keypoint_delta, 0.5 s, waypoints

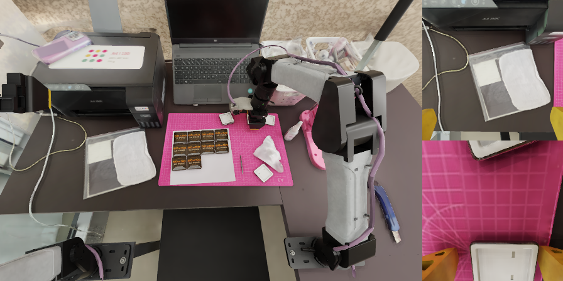R 168 547 397, -7 100 -2, -3 2 100, 63. L -365 250 217, -3 88 47, 100 1 5, 94. Camera 562, 1 88 48, 100 -2 0

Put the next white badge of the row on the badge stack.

R499502503499501497498499506 L500500500505500500496500500
